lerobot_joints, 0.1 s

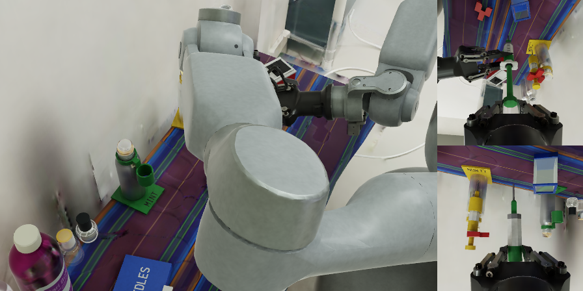R joints -1 42 -79 127 -124 -9 -73, 467 -53 203, 93 26 -26, -29 95 -9, 25. L joints -64 -48 97 -108 83 -24 -17, 467 -39 333, 19 -68 -71, 96 29 -3, 24. Camera 141 676 1068, 29 -55 -78, -89 -46 0
{"right_j1.pos": -0.5, "right_j2.pos": 42.4, "right_j3.pos": -79.5, "right_j4.pos": 126.8, "right_j5.pos": -124.3, "right_j6.pos": -9.1, "right_j7.pos": -72.8, "right_grip.pos": 26, "left_j1.pos": -63.9, "left_j2.pos": -47.9, "left_j3.pos": 97.0, "left_j4.pos": -108.4, "left_j5.pos": 82.9, "left_j6.pos": -24.1, "left_j7.pos": -17.1, "left_grip.pos": 24}

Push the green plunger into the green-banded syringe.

{"right_j1.pos": -0.5, "right_j2.pos": 42.4, "right_j3.pos": -79.5, "right_j4.pos": 126.8, "right_j5.pos": -124.3, "right_j6.pos": -9.1, "right_j7.pos": -72.8, "right_grip.pos": 0, "left_j1.pos": -63.2, "left_j2.pos": -48.1, "left_j3.pos": 97.2, "left_j4.pos": -108.6, "left_j5.pos": 83.2, "left_j6.pos": -23.5, "left_j7.pos": -16.4, "left_grip.pos": 0}
